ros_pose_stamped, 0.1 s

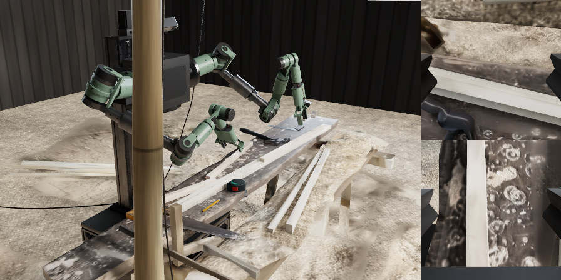R 222 233 73, -6 64 -77, 100 7 -2, 75. L 462 528 176, 19 10 -98, 13 -99 -8, 75. Camera 1229 -1488 845, -52 78 -34, 83 55 0
right_pose: {position: {x: 0.2216, y: 0.2327, z: 0.0731}, orientation: {x: -0.643, y: -0.687, z: -0.224, w: 0.256}}
right_gripper: {position: 0.0754}
left_pose: {position: {x: 0.4616, y: 0.5283, z: 0.1755}, orientation: {x: -0.992, y: -0.060, z: -0.097, w: 0.045}}
left_gripper: {position: 0.0754}

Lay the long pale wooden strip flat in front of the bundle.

right_pose: {position: {x: 0.2065, y: 0.2431, z: 0.0683}, orientation: {x: -0.628, y: -0.700, z: -0.225, w: 0.254}}
